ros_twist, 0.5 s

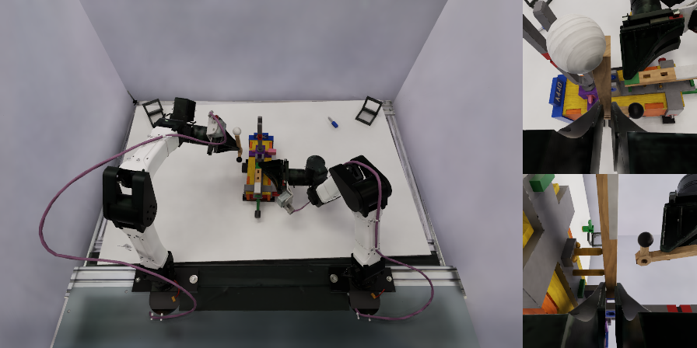R 345 2 119, 5 100 -1, 1 1 100, 9. L 374 83 206, 0 -97 -26, -98 5 -21, 10. Camera -184 -1 961, 51 1 -86, 0 -100 -1

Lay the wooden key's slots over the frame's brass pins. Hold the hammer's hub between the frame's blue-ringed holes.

right_twist: {linear: {x: 0.000, y: 0.001, z: -0.005}, angular: {x: -0.01, y: 0.01, z: 0.01}}
right_gripper: {position: 0.000}
left_twist: {linear: {x: 0.000, y: 0.000, z: 0.000}, angular: {x: 0.00, y: 0.00, z: 0.00}}
left_gripper: {position: 0.000}
